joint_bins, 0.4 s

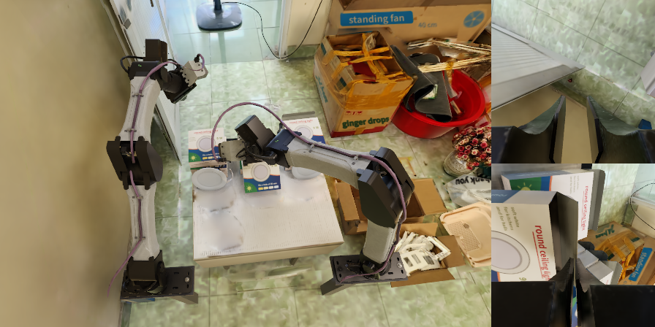R joints 47 108 83 -29 15 -55, 371 -16 136, 57 25 -78, 80 5 60, 2. L joints -5 140 148 -62 19 59, 582 234 182, 52 -37 -77, -83 -42 -36, 23. Camera -131 41 896, 51 -1 -86, -6 -100 -2

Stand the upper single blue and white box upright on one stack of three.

155 97 67 196 175 116 2 128 128 128 128 128 128 68
